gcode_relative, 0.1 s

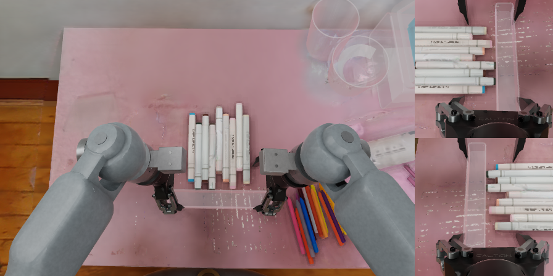R 330 -99 10, 0 34 -94, 100 0 0, 91. L 331 52 10, 0 -34 -94, -100 1 0, 92. Camera 117 0 1097, 28 0 -96, 1 -100 0

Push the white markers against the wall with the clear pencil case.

T1 G91 G1 X15.0 Y0.1 Z0.1 A0.0 B0.0 C0.0 S91.8
T2 G91 G1 X15.5 Y-0.7 Z0.5 A0.0 B0.0 C0.0 S92.1
